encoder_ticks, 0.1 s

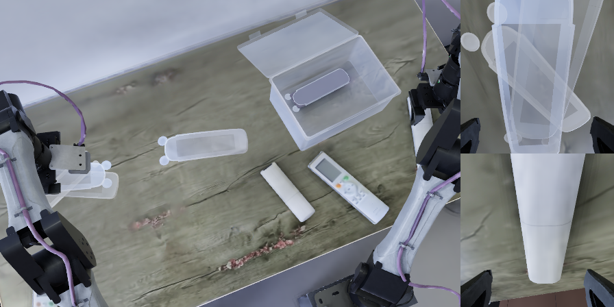R joints -45 140 123 -87 6 -22, 280 -534 68, -26 11 -96, -37 -93 -1, 70. L joints 7 145 132 -79 -1 111, 478 290 67, -3 1 -100, -97 25 3, 82. Camera 72 38 1047, 29 -12 -95, -37 -93 0
1535,3646,3448,1053,2115,1792,70,2127,3693,3552,1149,2039,3316,82

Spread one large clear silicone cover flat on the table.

1535,3646,3448,1054,2115,1792,70,2119,3681,3483,1214,2041,3312,81
